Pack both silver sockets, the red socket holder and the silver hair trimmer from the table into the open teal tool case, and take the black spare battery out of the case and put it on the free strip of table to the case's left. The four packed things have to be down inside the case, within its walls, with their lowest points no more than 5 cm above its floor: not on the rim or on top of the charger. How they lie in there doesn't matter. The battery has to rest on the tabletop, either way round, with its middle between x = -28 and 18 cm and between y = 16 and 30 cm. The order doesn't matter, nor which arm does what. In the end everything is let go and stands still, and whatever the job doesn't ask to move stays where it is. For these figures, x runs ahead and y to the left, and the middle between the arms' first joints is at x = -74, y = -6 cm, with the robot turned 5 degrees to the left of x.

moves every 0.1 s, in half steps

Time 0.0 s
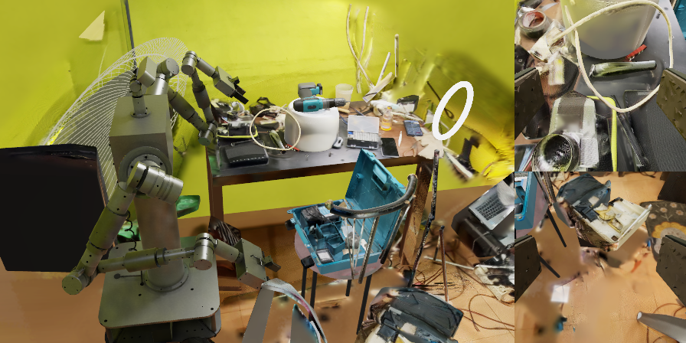C534 R518784516576565510513501401078e373757498 L485727734572568513515502401078e444764734

R503504507502500500500e504504501
R507522523507500505500e518514499
R516538545515502510500e539528497
R526552570520502513500e559540498
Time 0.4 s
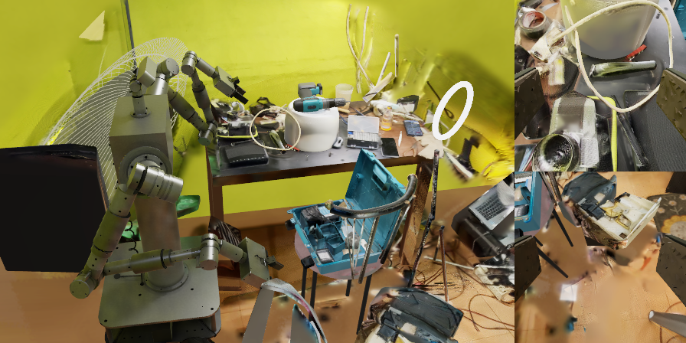C534 R521790523573567514511509401078e379761498 L485727734572568513515502401078e444764734

R533558594522502515500e577548501
R537564612524500519500e594554505
R541564627521500523500e610554509
R541560635517502525500e623550515
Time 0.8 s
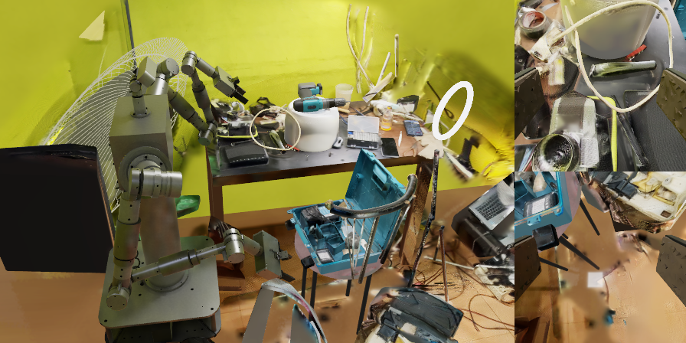C534 R530803548563574525506527404078e399771500 L485727734572568513515502401078e444764734

R541550639513502522500e630542522
R543540637507502519500e637532530
R547528628500506516500e643522534
R547516614494508513500e642510540
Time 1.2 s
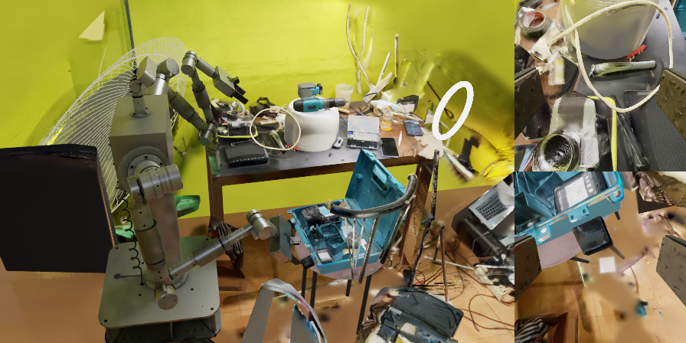C534 R539811576553581526497532405078e427777507 L485727734572568513515502401078e444764734

R547504596489510508500e633498543
R550494578488512502500e623488544
R552484560486514498500e607480541
R548478545487514494500e592478537
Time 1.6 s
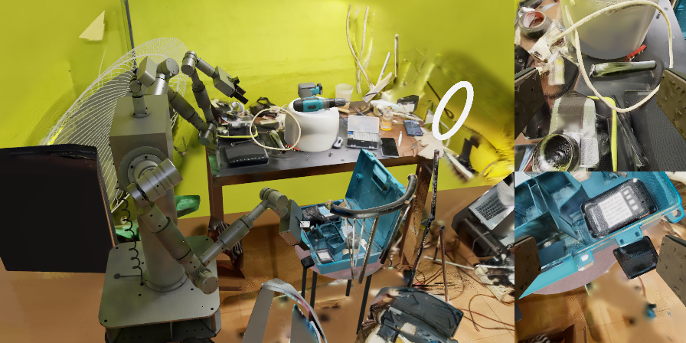C534 R550809592554583513487524404078e452775516 L485727734572568513515502401078e444764734

R542476530489512492500e572478530
R532480519493510495500e552482521
R519492507494506497500e531488512
R506498501e512496504
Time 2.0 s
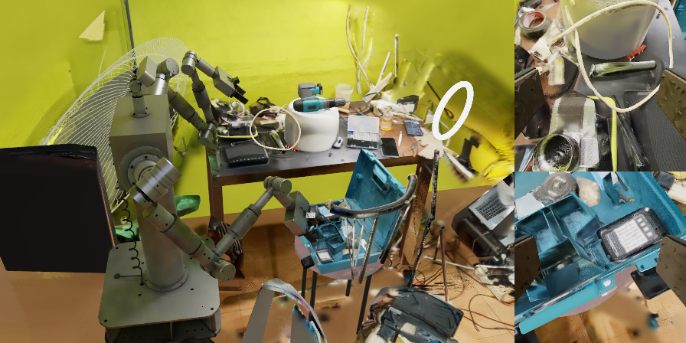C534 R556805596558581507483520404078e462772520 L485727734572568513515502401078e444764734

R499502496
R497506493
R497506495
R499506496
R499506496
R498502498
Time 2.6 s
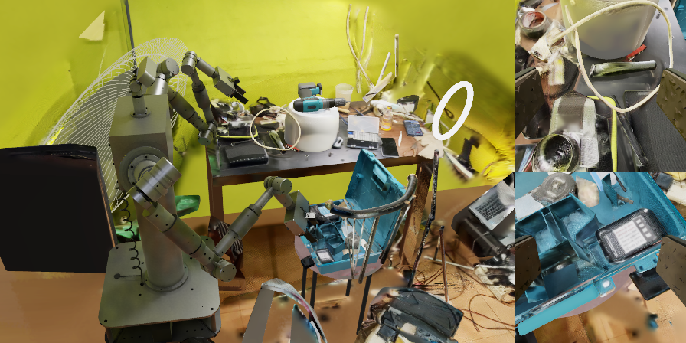C534 R556805596558581506482520404078e463772520 L485727734572568513515502401078e444764734

hold
R502504498502504502500e504498503
R515512496501512504500e515494510
R529520492503522508500e529486520
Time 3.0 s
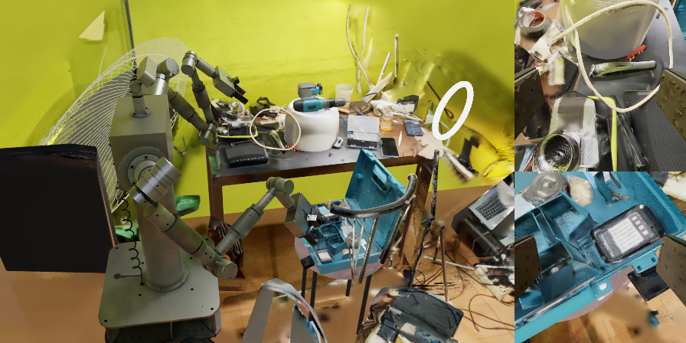C534 R558808594556583502475520405078e465770522 L485727734572568513515502401078e444764734

R540526491505530511500e540478530
R544530490504538513500e549470539
R544530488506544515500e554462546
R542528488506548515500e556456548
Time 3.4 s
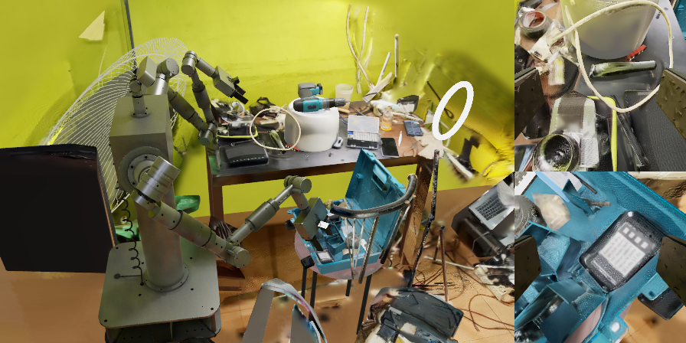C534 R567815591546588490445519419078e475764530 L485727734572568513515502401078e444764734

R536522487504552515500e557450553
R528516490502552514500e553446554
R518510490500550512500e547444553
R509502493499546510500e542446548
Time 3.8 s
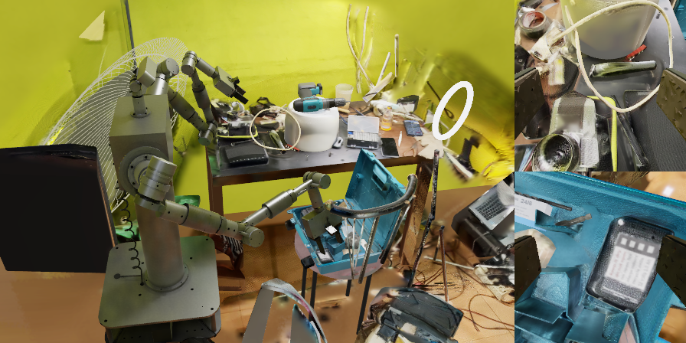C534 R572818588530592476416514447078e486753541 L485727734572568513515502401078e444764734

R503498496499542508500e535448541
R499496496499534506500e525458534
R496494497497524504500e517468525
R496496499498514502500e510480516
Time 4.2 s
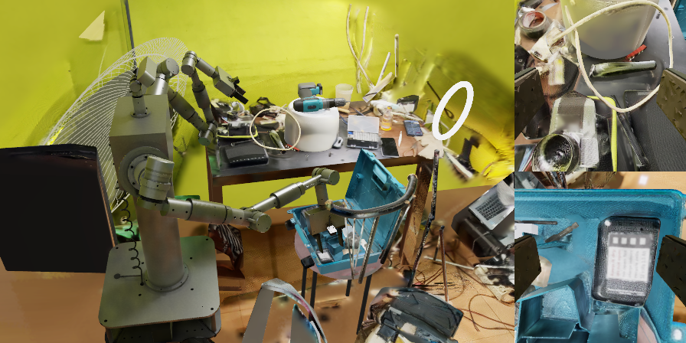C534 R572818587520593470406510468078e491745547 L485727734572568513515502401078e444764734

Re503492507
hold
hold
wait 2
R498508502
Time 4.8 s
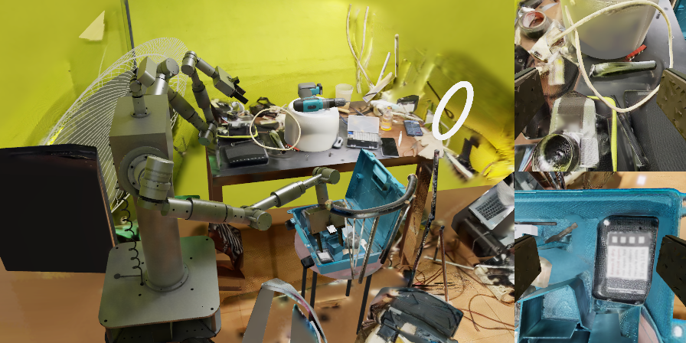C534 R572818587520593469405510469078e491744548 L485727734572568513515502401078e444764734

R494518501500504500500
R494522501500504500495
R494522501500500500495
R492522499500500500495
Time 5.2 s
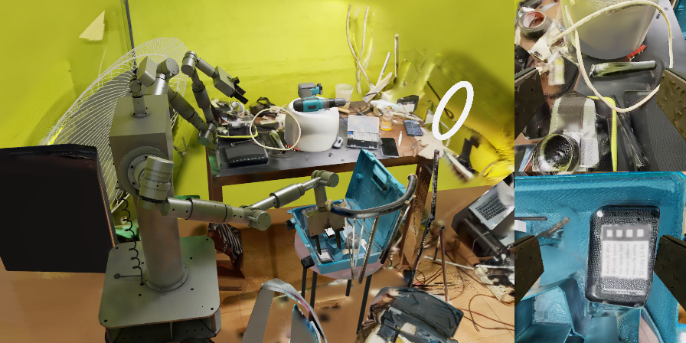C534 R570822588519593470405510471074e491744549 L485727734572568513515502401078e444764734

R492522501
R496518501
R500512500
R500510500
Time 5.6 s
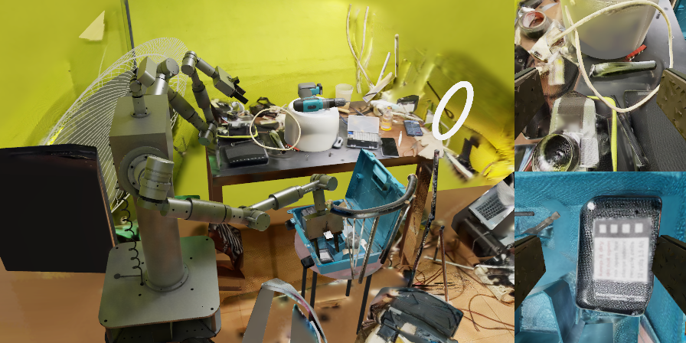C534 R569826588519593469405510471072e490745549 L485727734572568513515502401078e444764734

R500512500
R506506503
R512500504e498490516
R512500504e496494514
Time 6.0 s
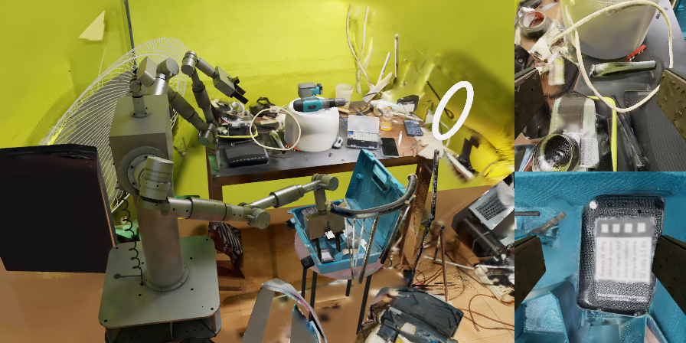C534 R571826588519593469405510470072e490743551 L485727734572568513515502401078e444764734

R510502503502500498500
R509500505503498496500
R512500504
R512502504501500496500
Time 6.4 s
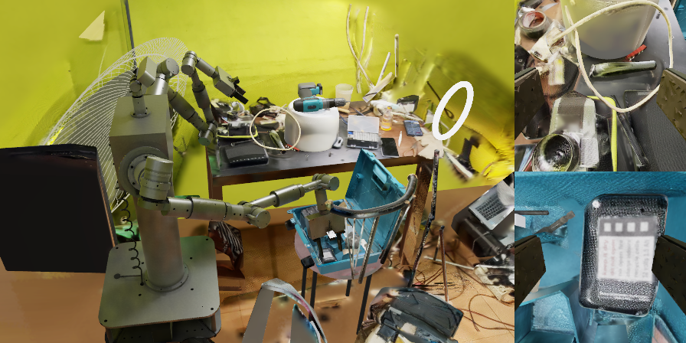C534 R573826589521593470406512469072e490743552 L485727734572568513515502401078e444764734

R512500504501500494500
R504492501
R498482500
R492490497500500502500
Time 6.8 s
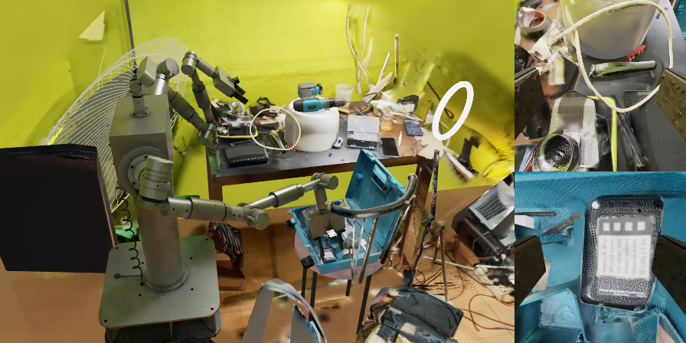C534 R573824589523593471406514470072e489744551 L485727734572568513515502401078e444764734

R492498497499500504500
R492500497
R494498499499502504500
R492498497e494498511
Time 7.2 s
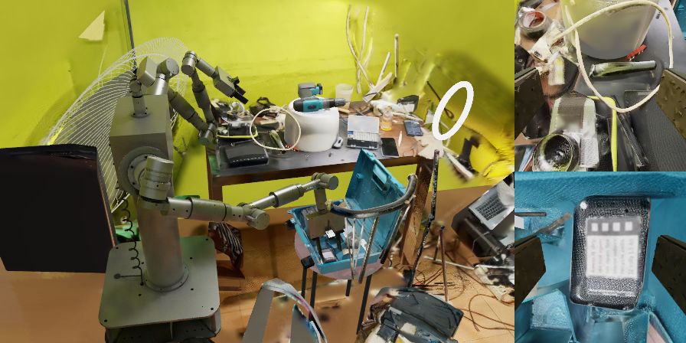C534 R572824588520593470405511470072e489744551 L485727734572568513515502401078e444764734

R492498497e489508507
R492500497
R492500497
R492498497
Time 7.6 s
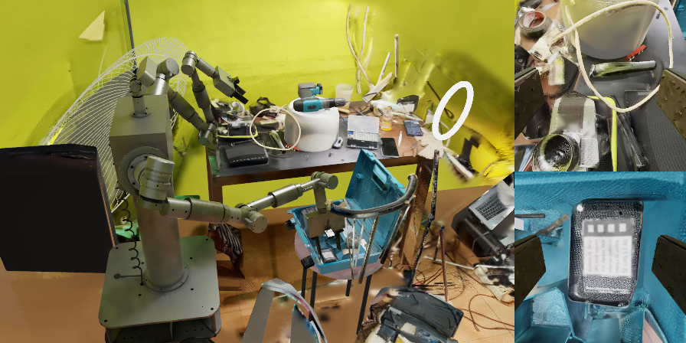C534 R570823588520593470405511471072e488745551 L485727734572568513515502401078e444764734

R492498499
R496500499
hold
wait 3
R500504498500498502500
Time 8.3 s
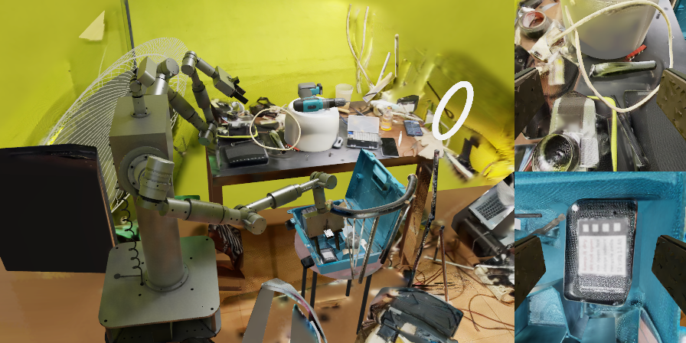C534 R570823588519593470405510471072e487746551 L485727734572568513515502401078e444764734

R502508498
R505510497
R503510496
R502512498
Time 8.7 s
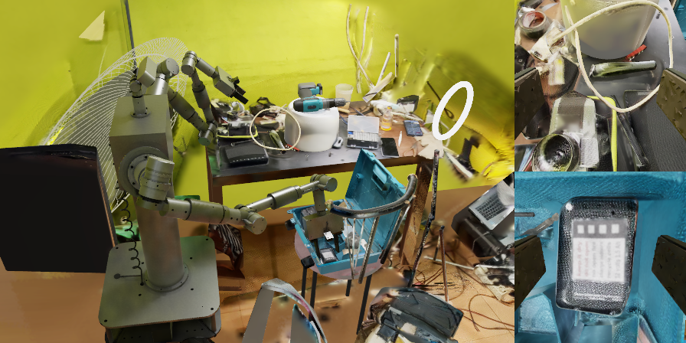C534 R569826587519593470405509470072e487746551 L485727734572568513515502401078e444764734

R500516500
R500516500
R502516500
R502514500
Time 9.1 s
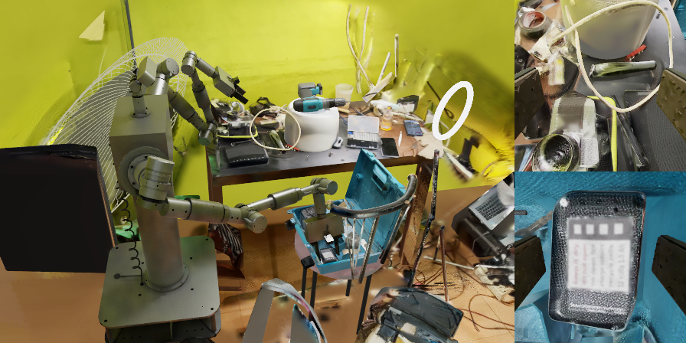C534 R570830587519593469405509469072e488745552 L485727734572568513515502401078e444764734

R502514502
R502516502
R502514500
R502508500500498500460
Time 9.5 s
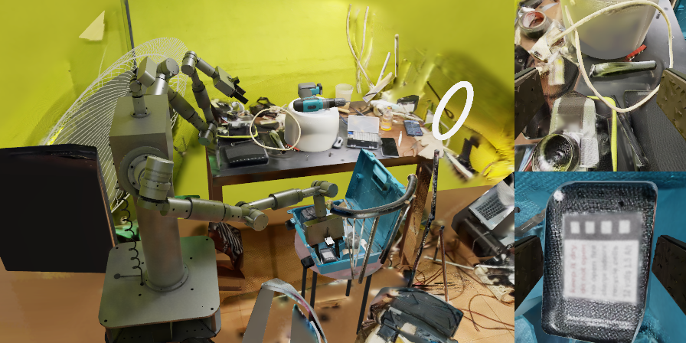C534 R571832587519593469405509469067e488744553 L485727734572568513515502401078e444764734

R500502502500498500460
R500500500500500500460
R500500500500500500460
R500500500500500500460
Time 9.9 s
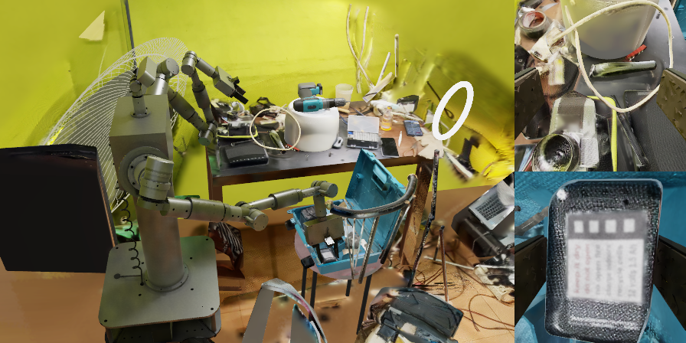C534 R571833587519593470405509469063e488744553 L485727734572568513515502401078e444764734

R500488500
R498476500
R498472500
R500480498
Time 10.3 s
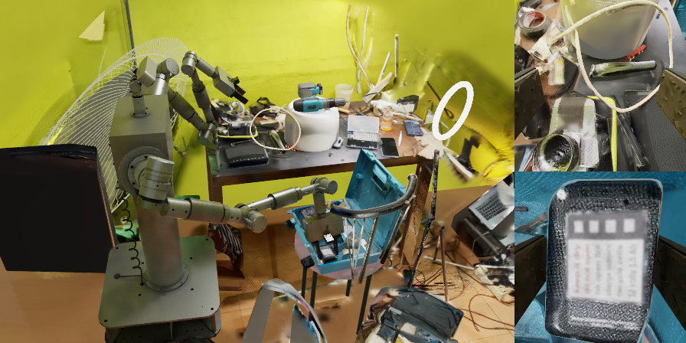C534 R570828588519594470405509469063e487745552 L485727734572568513515502401078e444764734

R498478500e487508504
R496474501e483512506
R493476503500500498490
R494474501
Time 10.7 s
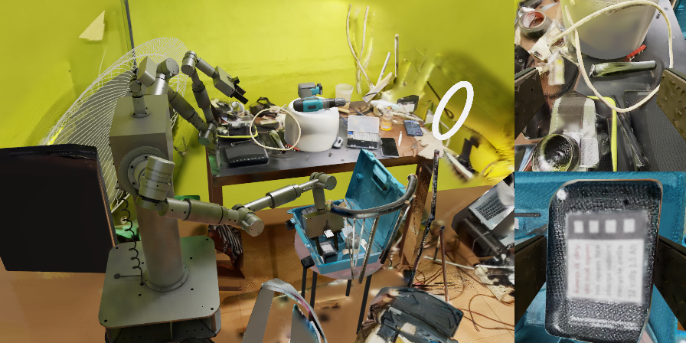C534 R569823588520593470405510469063e485747552 L485727734572568513515502401078e444764734

R494474499498500498490
R496474501
R492476503498500498490
R487478504499498496490
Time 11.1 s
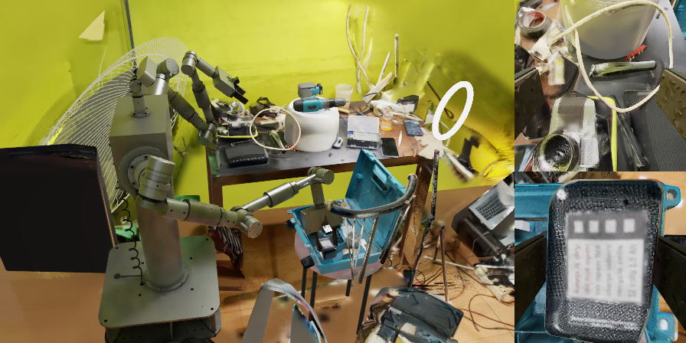C534 R568817588522593469406512469063e484749552 L485727734572568513515502401078e444764734

R485478506499498496490
R487484504
R496492501
hold
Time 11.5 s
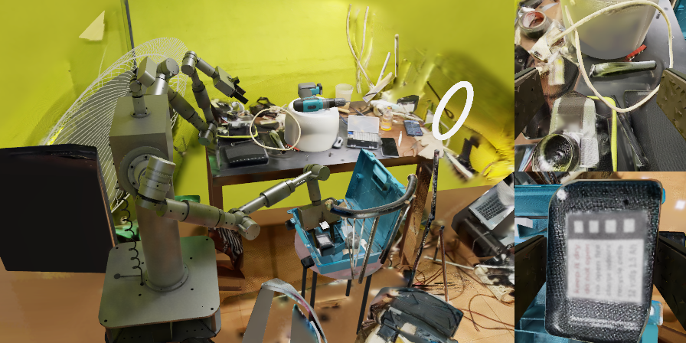C534 R566814589523592469406513468063e482751552 L485727734572568513515502401078e444764734

hold
hold
R502498502500498498490e498502500
R502494514502492498490e498502500
R502488531502482500490e499500504
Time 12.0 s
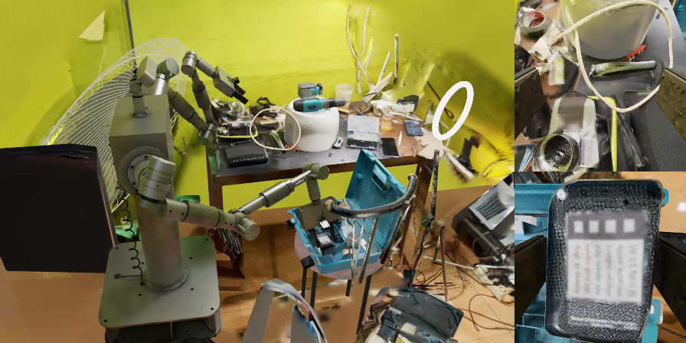C534 R566813590525592470408513464063e482751551 L485727734572568513515502401078e444764734

R503478547504472501490e501496506
R503472561506466501490e501496506
R502466573506458501490e501494508
R498458583506452499490e499496510
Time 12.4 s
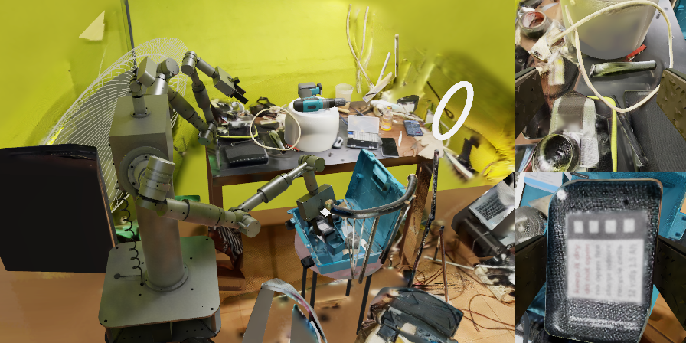C534 R567807604531593482422514439063e482750553 L485727734572568513515502401078e444764734

R495452592507448497490e499496510
R488448599505442495490e501494510
R481444604503438492490e501494510
R475440608503434490490e500494512
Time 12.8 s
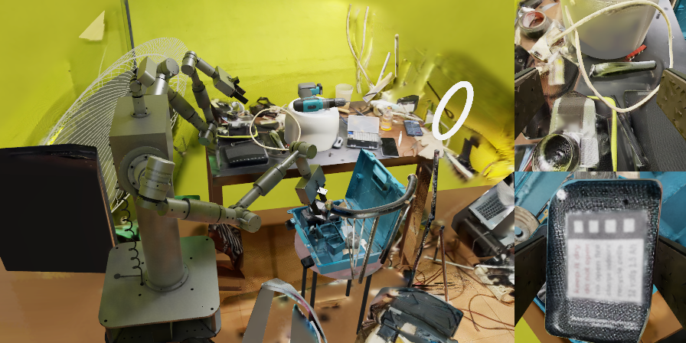C534 R564795626540592501458519411063e482749555 L485727734572568513515502401078e444764734

R466436610502432488490e498494512
R458434609502434488490e500492514
R451434606500434486490e500492512
R445434601501434482490e501494510
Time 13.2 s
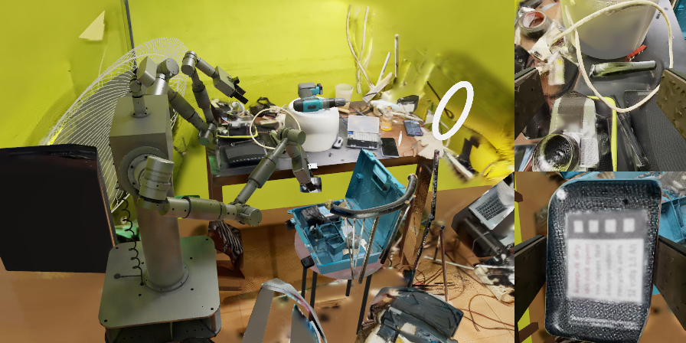C534 R555781649543587523510520403062e481748558 L485727734572568513515502401078e444764734

R440436595501436480490e499494510
R435440588499440482490e499494510
R434444580499444482490e500492512
R438448570499450480490e499494508
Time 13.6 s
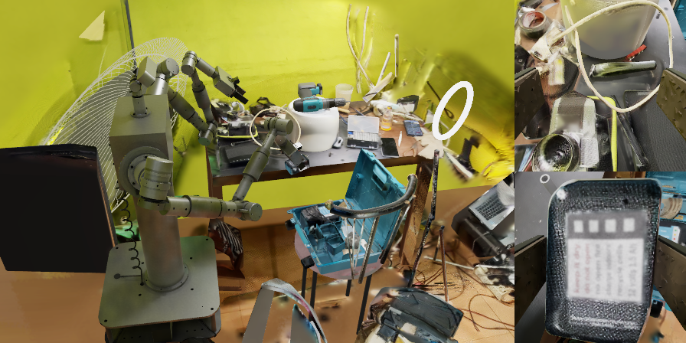C534 R541768667541581541555514417062e481746560 L485727734572568513515502401078e444764734

R441456558501456482490e499496506
R447462549500462484490e499498506
R456470536500470488490e499496506
R466480525499480492490e499498504
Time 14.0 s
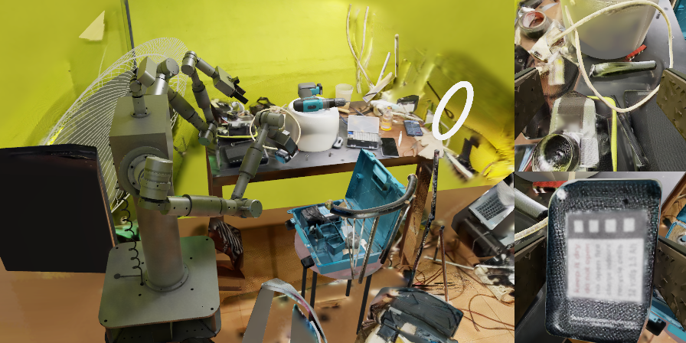C534 R530761677538577551575506435062e481746561 L485727734572568513515502401078e444764734

R482488516501490494490e500498502
R493494507e500500500
hold
hold
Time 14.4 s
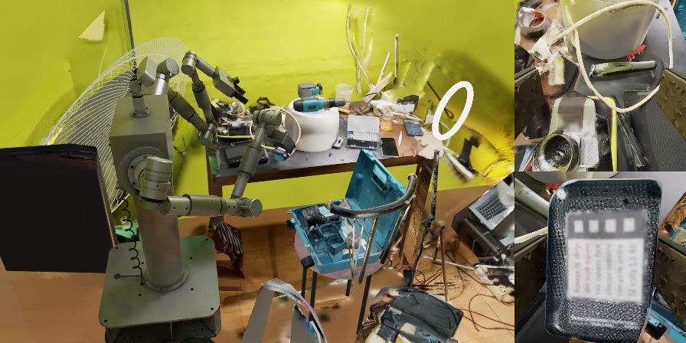C534 R529760678538576552578505437062e481746561 L485727734572568513515502401078e444764734

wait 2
R502512502498500502490
R501524504495500503490
R501528504495500503490
R501526506497498504490e473508516
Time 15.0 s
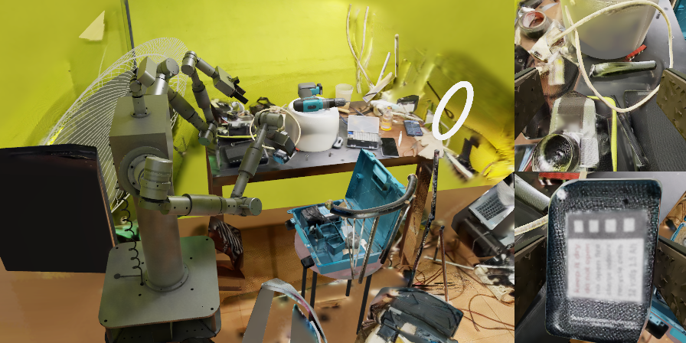C534 R529764679536579550578505437062e480745562 L485727734572568513515502401078e444764734

R501516504e469510518
R499520504497500504490
R501524504495500503490
R501526506495500503490
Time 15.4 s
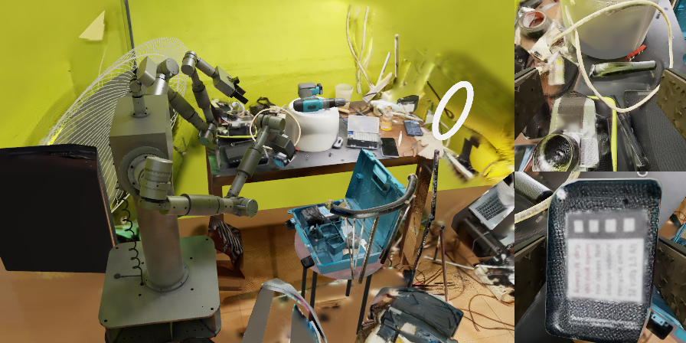C534 R529769680533581549578506437062e477746565 L485727734572568513515502401078e444764734

R501526506495500503490e484500514
R501518504e482502512
R499518504498500502490
R501522504497500504490
